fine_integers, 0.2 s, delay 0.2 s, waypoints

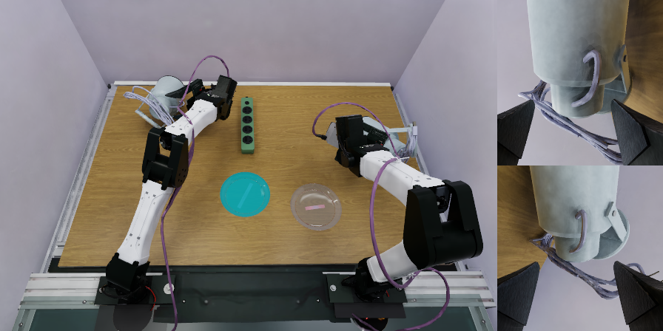R 364 -375 135, 60 -57 -56, 48 -30 82, 82. L 566 255 107, 52 80 -29, -28 -15 -95, 83. Camera -140 16 854, 53 -1 -85, -1 -100 1
36417,-37532,13483,19631,9843,4010,8168,56594,25480,10651,-17488,6673,-2946,8260

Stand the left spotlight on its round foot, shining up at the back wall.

36390,-37605,13520,19610,9834,3875,8210,56181,25958,10103,-17439,6744,-2630,8260
